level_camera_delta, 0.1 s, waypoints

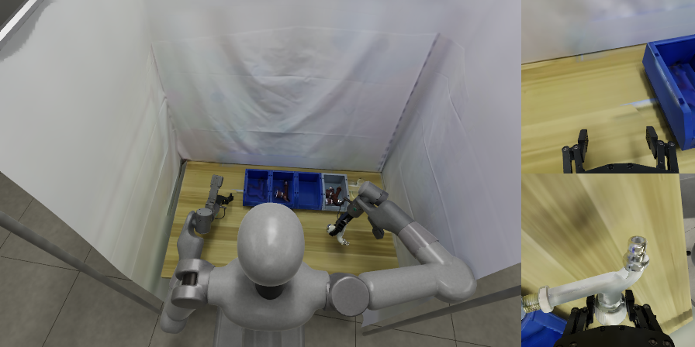R 336 1143 474, -33 93 -15, -46 -30 -84, 37. L -142 1192 659, 17 58 79, 98 0 -21, 70. Camera 1282, 2 84 55, 100 -3 0

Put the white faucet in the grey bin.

R508489531501516491488
